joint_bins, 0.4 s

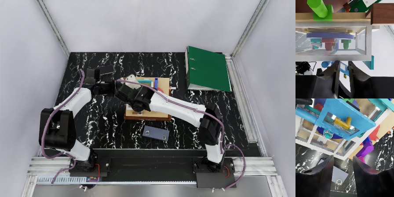R joints 63 112 104 -60 38 24, 270 34 191, 68 0 -73, 38 -85 36, 35. L joints -7 89 56 -20 43 -95, 345 125 181, 37 -73 -58, 82 -3 57, 16. Camera -178 10 968, 51 1 -86, 0 -100 -1

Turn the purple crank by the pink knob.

127 119 119 125 120 74 106 128 128 128 128 128 128 47
